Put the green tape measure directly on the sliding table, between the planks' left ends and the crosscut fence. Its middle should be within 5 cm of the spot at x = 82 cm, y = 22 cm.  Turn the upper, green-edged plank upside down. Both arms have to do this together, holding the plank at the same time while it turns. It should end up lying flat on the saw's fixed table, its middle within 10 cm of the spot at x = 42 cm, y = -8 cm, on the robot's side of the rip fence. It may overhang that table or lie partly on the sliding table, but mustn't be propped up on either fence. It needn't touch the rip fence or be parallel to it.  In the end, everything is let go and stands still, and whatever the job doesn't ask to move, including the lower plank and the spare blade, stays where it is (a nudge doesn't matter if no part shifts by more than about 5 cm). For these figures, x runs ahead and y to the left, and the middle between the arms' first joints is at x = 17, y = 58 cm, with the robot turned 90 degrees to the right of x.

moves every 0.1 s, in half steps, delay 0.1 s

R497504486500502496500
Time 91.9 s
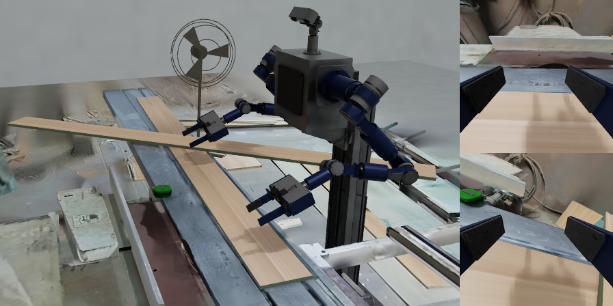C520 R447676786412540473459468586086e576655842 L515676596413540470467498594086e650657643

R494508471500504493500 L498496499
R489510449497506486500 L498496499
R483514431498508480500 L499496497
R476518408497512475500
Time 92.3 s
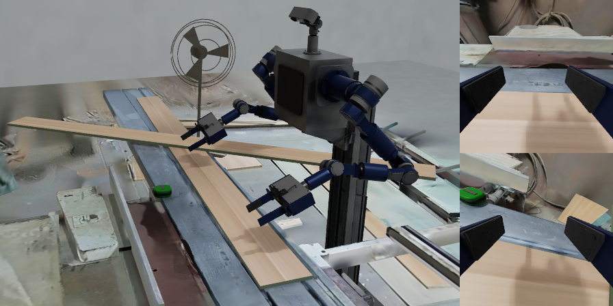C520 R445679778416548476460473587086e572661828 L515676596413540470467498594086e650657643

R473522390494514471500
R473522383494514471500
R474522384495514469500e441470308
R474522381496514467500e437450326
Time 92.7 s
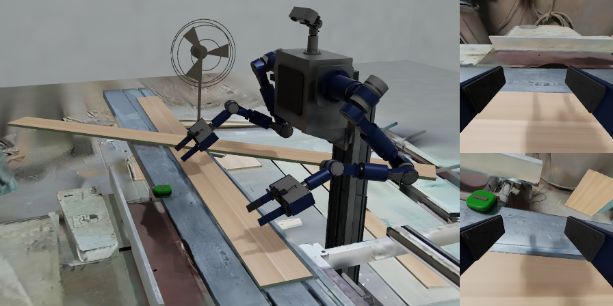C520 R440684755426565483464483592086e559665789 L515676596413540470467498594086e650657643

R474522381495514469500
R473522386495514469500
R473524386496514467500
R478518405498512476500
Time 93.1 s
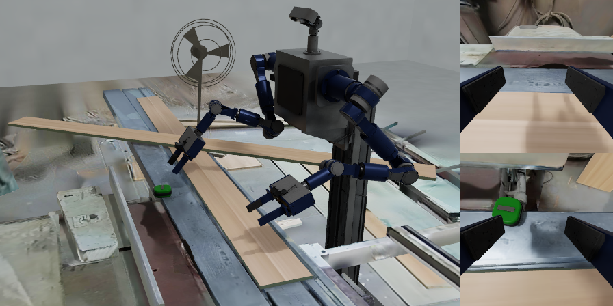C520 R435690729443581488471494596086e545653759 L515675596413540470467498594086e650657643

R481512423500508481500
R487504464499506490500e461480483 Le501500503
R492502481499502495500
R494508480499502495500
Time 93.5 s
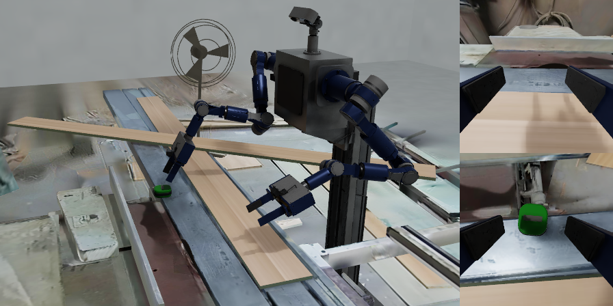C520 R432692715453588489476499597086e534643749 L515676596413540470467499594086e650657643

R495504490
hold
hold
hold
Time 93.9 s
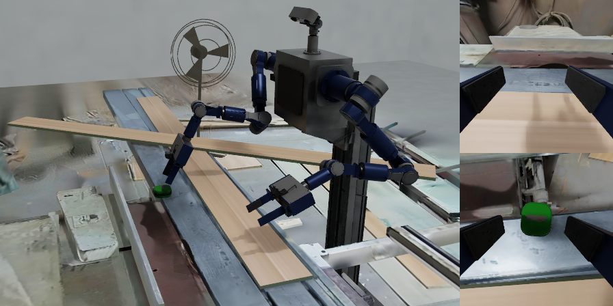C520 R432694713455589489476500597086e531642748 L515676596413540470467499594086e650657643

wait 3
R494506499
R488512497
R479522497501502498500
R471528494
R471538494502502501500
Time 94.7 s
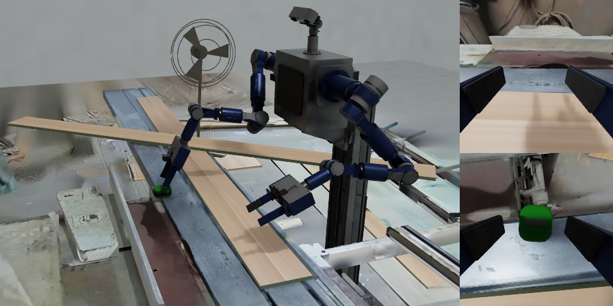C520 R428697712455589490477500597086e528642749 L515676596413540470467499594086e650657643

R474546496
R485538498
R493530500
R497520501
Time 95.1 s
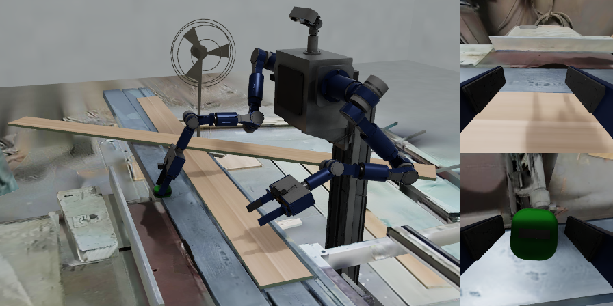C520 R424706711455589491478499598086e524642750 L515676596413540470467499594086e650657643

R497512501
R498506499
hold
hold
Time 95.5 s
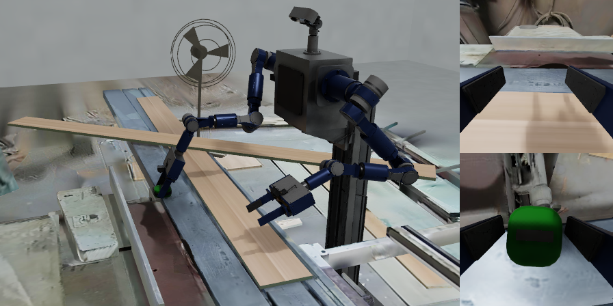C520 R424708711455589491478499598086e523643751 L515676596413540470467499594086e650657643

hold
R500500500500502500460
R500500500500500500460
R500500500500500500460
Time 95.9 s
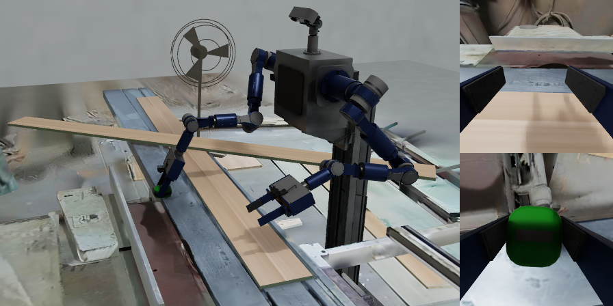C520 R424708711455589491479499598063e523642751 L515676596413540470467499594086e650657643

R500500500500500500460
R500500500500500500460
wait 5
R502484497
R504470493
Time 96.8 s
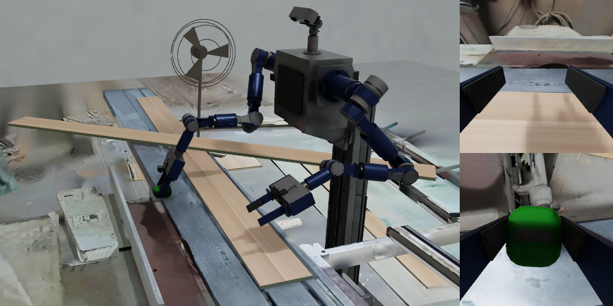C520 R424708711455589491478499598063e523642751 L515676596413540470467499594086e650657643

R508450484500496500490
R511434474499492502490
R529450457497472501490
R548474440498454499490
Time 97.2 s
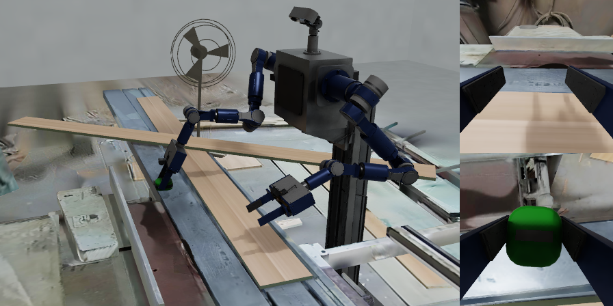C520 R426697707455589488472499596063e525640749 L515676596413540470467499594086e650657643

R552490440500450500490
R552498445500450500490
R552500445498450499490
R551502447498450499490
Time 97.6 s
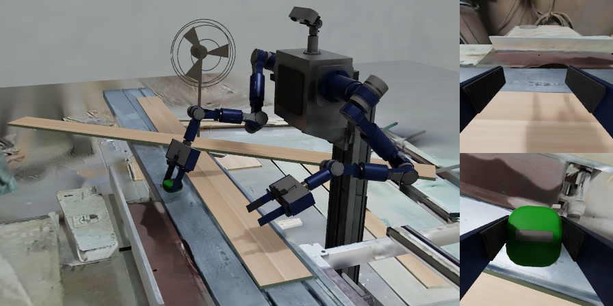C520 R438695694464589472437499578063e527642750 L515676596413540470467499594086e650657643

R549502446500450500490
R549502446500450500490
R548506447500452500490
R548512447500456500490
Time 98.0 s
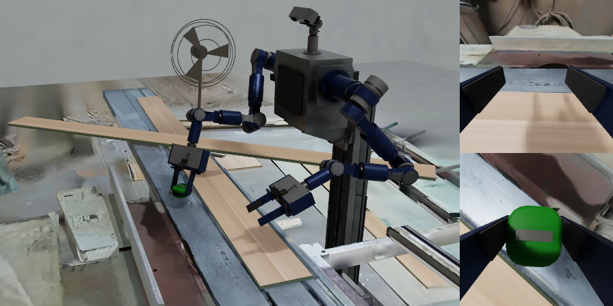C520 R449696682478589460412500548063e525643752 L515676596413540470467499594086e650657643

R534530455500470500490
R523546462498482499490
R514546476500492500490
R507536485
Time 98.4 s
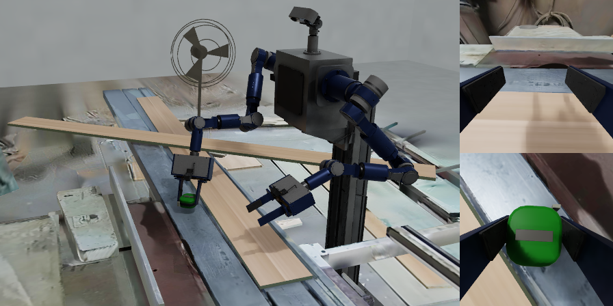C520 R457703673487589456404500529063e522643752 L515676596413540470467499594086e650657643

R502522489
R501514494
R499506497
hold
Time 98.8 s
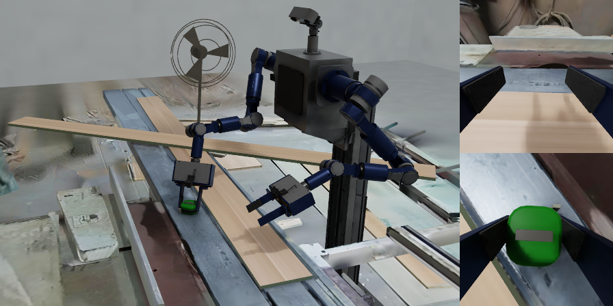C520 R457708671486589456404499528063e522643752 L515676596413540470467499594086e650657643

hold
hold
R500500500500500500524
R500500500500500500524
R500500500500500500513
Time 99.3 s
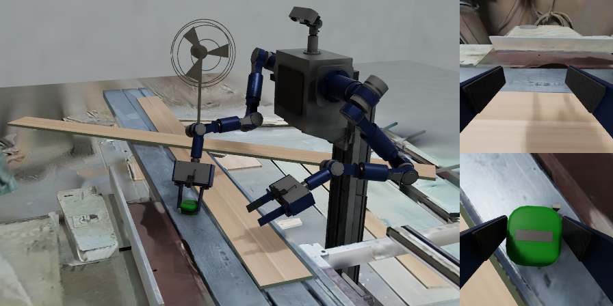C520 R457708671486589456404499528079e522643752 L515676596413540470467499594086e650657643

hold
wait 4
R499488502
R501476503
R502460504
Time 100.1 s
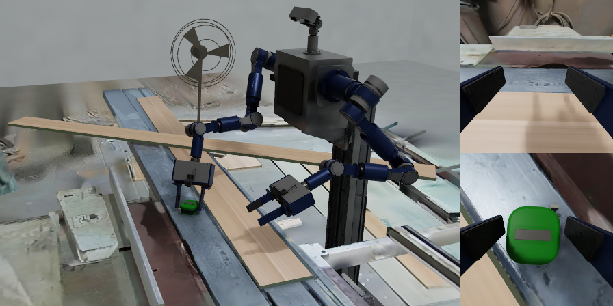C520 R457707671486589456404499529085e522643752 L515676596413540470467499594086e650657643

R503446507
R503440507
R501442505
R501458505
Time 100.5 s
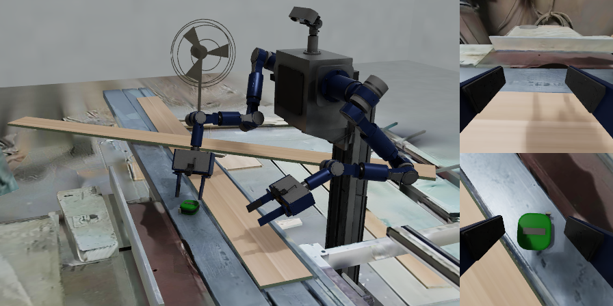C520 R457695673486589456404499529085e523642751 L515676596413540470467499594086e650657643

R501474503
R500488500
hold
hold
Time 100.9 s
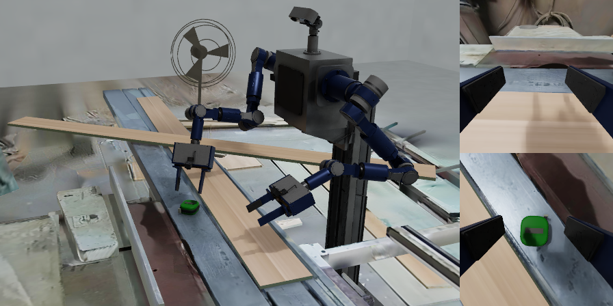C520 R457690673486589456404499529085e523640750 L515676596413540470467499594086e650657643

hold
R503500518503502502468 L494500510500502500500
R507500535508506507468 L487502518499506497500
R513502559515510514489 L476504528500510496500
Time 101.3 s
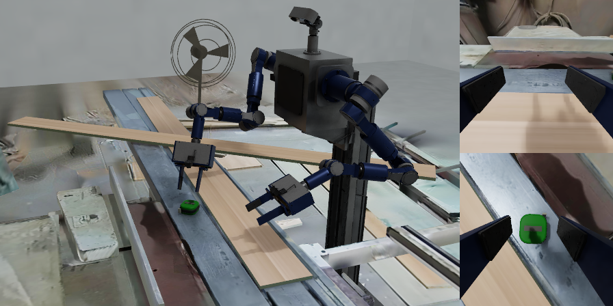C520 R457690676484589458405497530060e525642751 L514675597413540471468499595086e649658642

R520502580520514517500 L467506536500512496500
R528504605526518523500 L456506550500516493500
R530504628533520527500 L448506560498520492500
R533504635535522528500 L444504562498522492500e446524439
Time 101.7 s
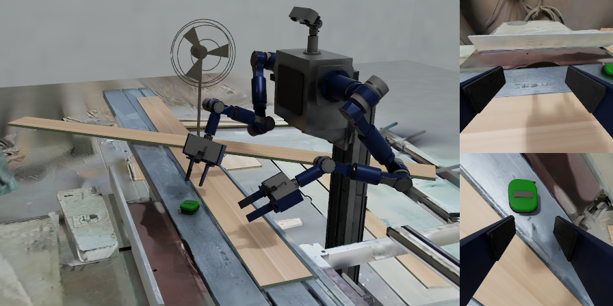C520 R462689695466591476411477539053e536650757 L506677607412544480478500598086e642662636

R532504634534522530500 L447506561501522491500e439522438
R532504634535522528500 L445506560500522493500
R532502634535522528500 L444506562498520492500
R534502633535522528500 L447508564498520492500
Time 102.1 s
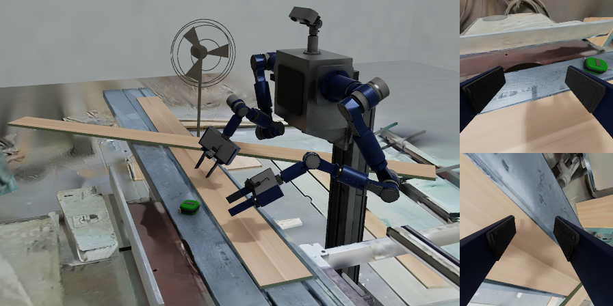C520 R468690725445583508427448544053e548659770 L494679620414550495495501600086e629666625

R534502633535522528500 L448508562500520493500
R533502635536520529500 L448512562500520493500
R533502635536520529500 L447512564500520493500
R535500631534522530500 L452514564500518493500
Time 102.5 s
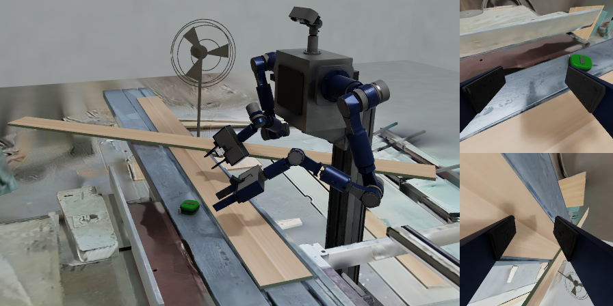C520 R474690751433566534446426539053e555664784 L485681633417555506508502600086e615669620

R538500630535522528500 L455516564499516495500
R546502628534520525500 L457520567499514495500
R550504626533520527500 L460522567500514493500
R560506621534520525500 L461524568500514496500
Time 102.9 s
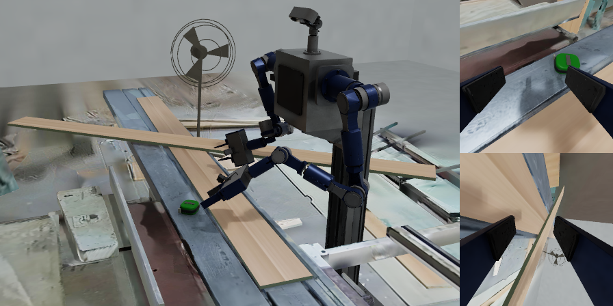C520 R485690783430535562473407523053e562666800 L474687649422560517523502597086e599669620

R571508615532520521500 L461526568500512496500
R577526605527522521500 L464530567500512496500
R582544596524522519500 L464528567499512497500
R565554567515520514500 L470524557500510496500
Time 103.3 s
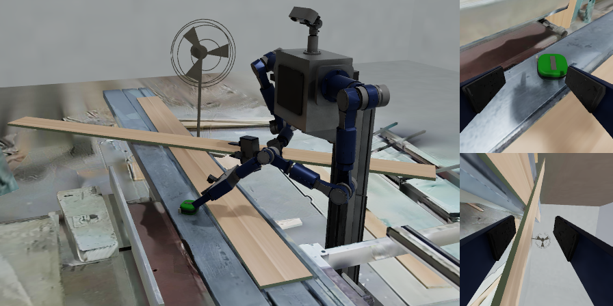C520 R500695807438509578493400505053e567665809 L467694663427564524532501595086e589668623

R545560541506518509500 L478518545500508496500
R528546524502512504500 L484512530
R517528515503506502500 L490506520
R509514505 L497502510
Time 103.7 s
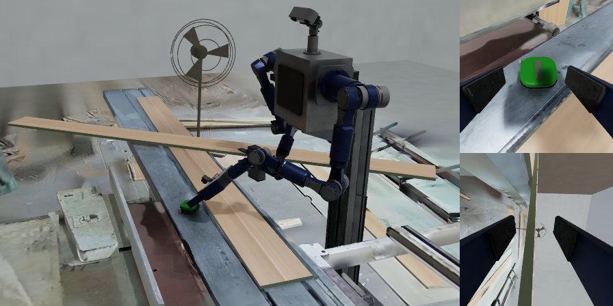C520 R510705816447500585499400499053e568665806 L462698672430566527536500593086e583667627

hold
hold
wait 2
R497500510 L493504503
R496500519 L488506504
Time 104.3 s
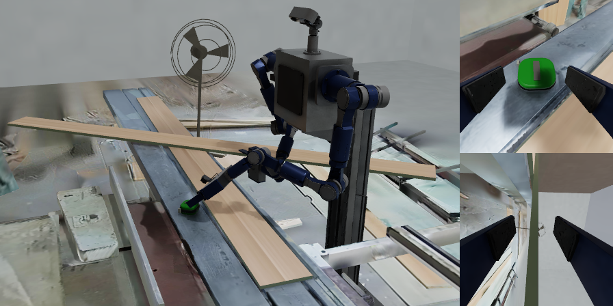C520 R510706817448499585499400499053e567665805 L462698673430566528536500593086e582667628

R493500531 L480510506
R490500540 L473516510
R487502548 L476526509
R486502555 L481532508
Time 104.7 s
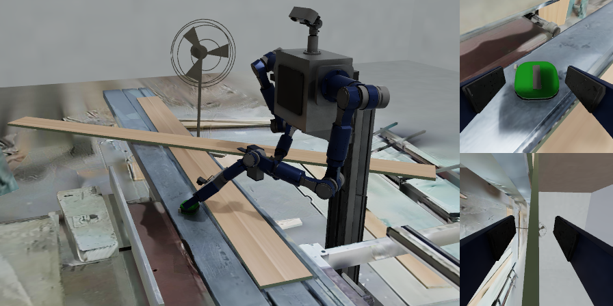C520 R508707824448499585500400499053e567665811 L457702675430565527536500593086e579666630

R489500545 L490530505
R493500531 L493524503
R495500520 L497516501
R497500512 L500510500
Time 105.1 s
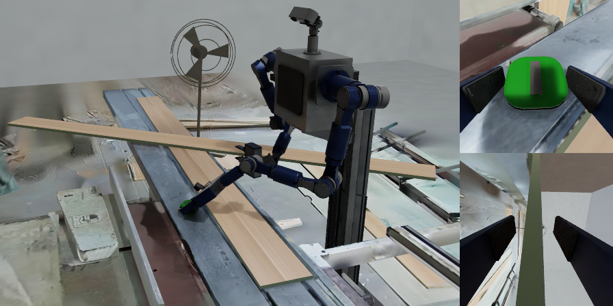C520 R506707832448499585500400499053e567665818 L455708676430566528536500593086e578666631

R499500506 L500504500
hold
hold
hold
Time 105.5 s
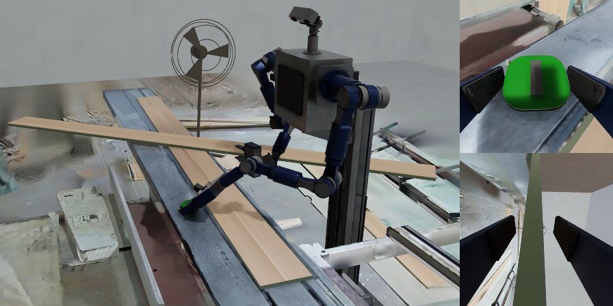C520 R506707833448499585500400499053e567665819 L455708676429565528536500593086e578666631

R500500500500500500460 L500500500500502500460
R500500500500500500460 L500500500500502500460
R500500500500500500471 L500500500500500500460
R500500500500500500483 L500500500500500500460
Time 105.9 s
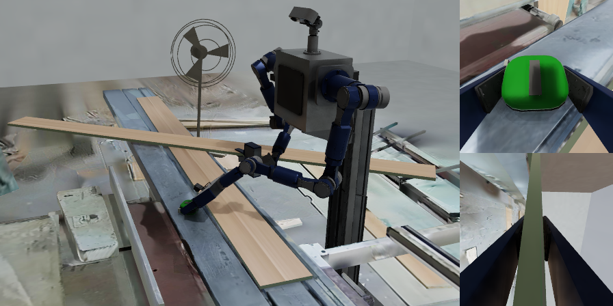C520 R506707833448499585500400499016e567665819 L455708676430565528537500593070e578665631

R500500500500500500486 L500500500500500500460
R500500500500500500486
R500500500500500500486
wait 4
R499500502 L500484496
R498500503 L503470490
R496498507499500502490 L507446481
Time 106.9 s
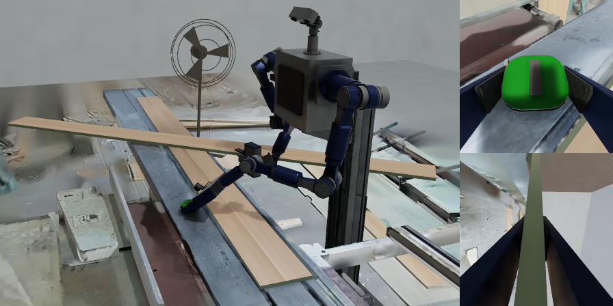C520 R506707833448499585500400499015e567665819 L456707675430566528537500593070e578665630

R494496510 L510426471
R489496514498500503490 L528434435500496500490
R488496516497500505490 L549450403500492500490
R490496517 L558470388499490502490
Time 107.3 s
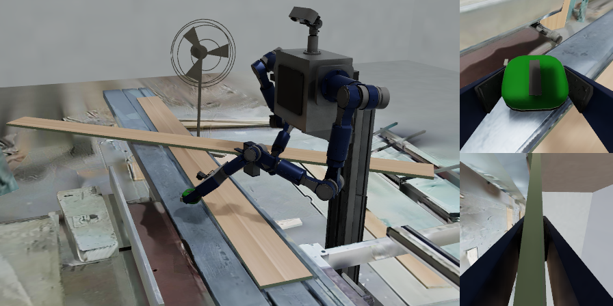C520 R504707836448500585500400500015e567664822 L460692665429565527535499594070e580665623

R490496517500500504490 L562488386498490499490
R487498518 L563490384498490499490
R488498516 L563490384500488500490
R488498516 L565492385500488500490
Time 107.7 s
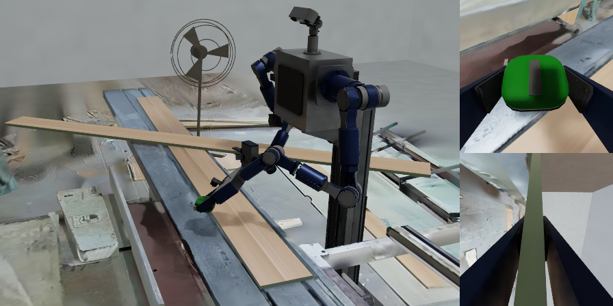C520 R502707839448500585500400500015e566664824 L473688639427565520527500596070e595665609

R487498518 L565492385500486500490
R487498518 L566496386498484499490
R488498516 L566498386498484499490
R490498517 L570500388501482498490
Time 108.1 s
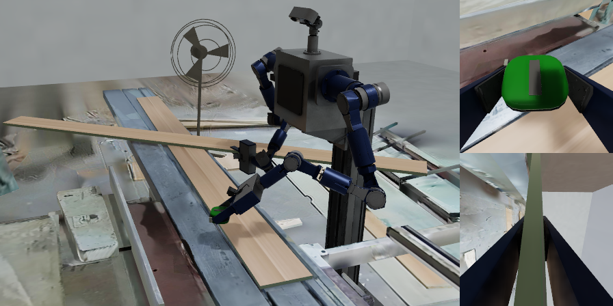C520 R500707843448500585500400500015e565664827 L487686614425565512516500599070e613660597

R490498517 L572502389501480498490
R488498516 L573506390500476500490
R487498518 L574508388500474500490
R487498518 L575510391500474500490
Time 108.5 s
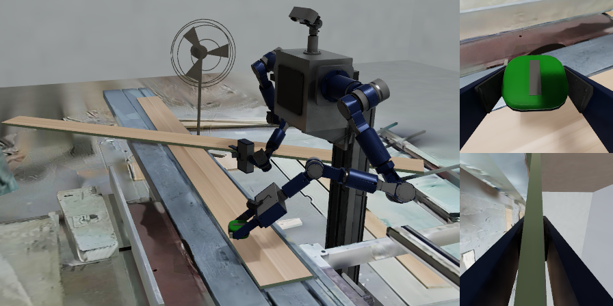C520 R497707846448500585500400500015e564663830 L503686589424565499499500600070e631653593

R487498518 L576512394500472500490
R488500516 L577514392501470498490
R488498516 L577516395501470498490
R488498516 L577514395500470500490
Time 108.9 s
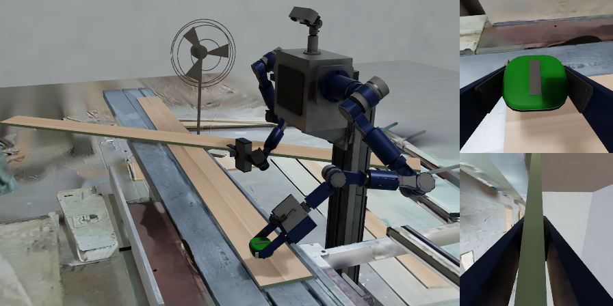C520 R495707850448500585500400500015e563663832 L519689565427566483477500597070e645648597

R489500519 L577514395500470500490
R489498519 L565528408500476500490
R488498516 L550540421500482500490
R488500516 L532552447500490500490
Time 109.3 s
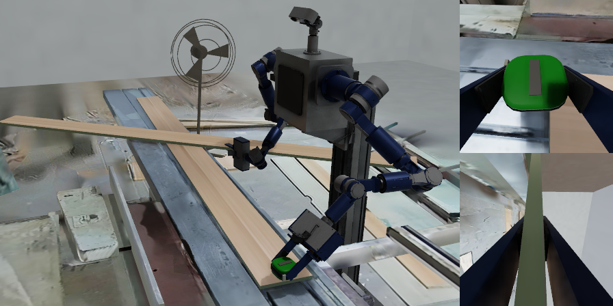C520 R493707854448500585500400500015e561662835 L534694543432566468458500591070e651646601

R488498516 L516558465
R489498514 L509548477
R491500511 L506538483
R493498508 L503524488
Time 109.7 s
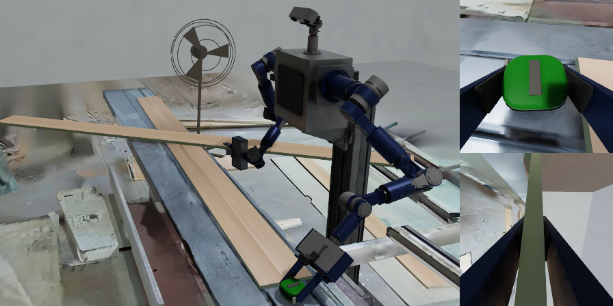C520 R490707857448500585500400500015e560662837 L538706536433566466455500589070e651646601

R497498505 L502514492
L499504497
hold
hold
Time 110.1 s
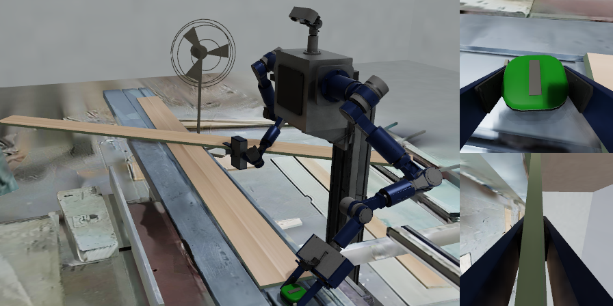C520 R490707858448500585500400500015e560662838 L539708535433566466455500589070e651646601

hold
R493498508497500505490 L498500499500498500517
R492500514496500507490 L498500499500498500517
R487498525496500511490 L500500500500500500508
R482498534493500515490
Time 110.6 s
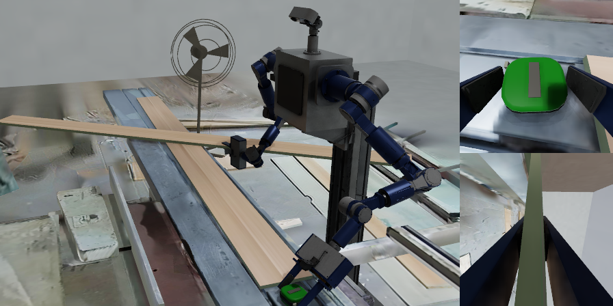C520 R489707860448500585500400500015e559661839 L538708534432565466455500589087e650646601

R475498546493500515490 L502490501
R471498555494500513490 L503478502
R469498559497500510490 L510464503
R500500500500500500490 L500500500
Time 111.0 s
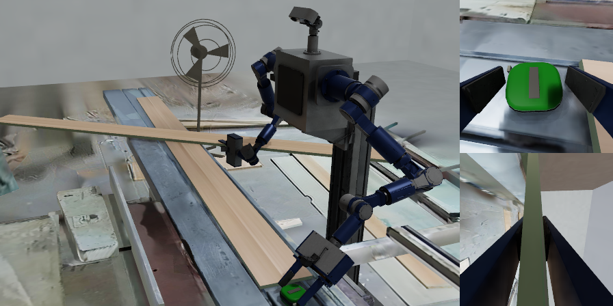C520 R484707867448499585502400500016e557660843 L538704535432565466455500589086e651645601

R500500500500500500485 L500500500
R502502504502500497486 L503486502
R500500500500500500486 L501494498
hold
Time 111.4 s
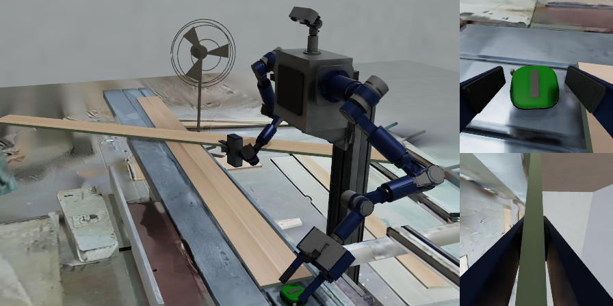C520 R484707867448499585500400499015e558660842 L539702535432565465455500589086e652644600

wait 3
R500500504 L502492501
R499498506498500503490 L503486502
R498496511497502505490 L505474503
R498498515497502505490 L509466505
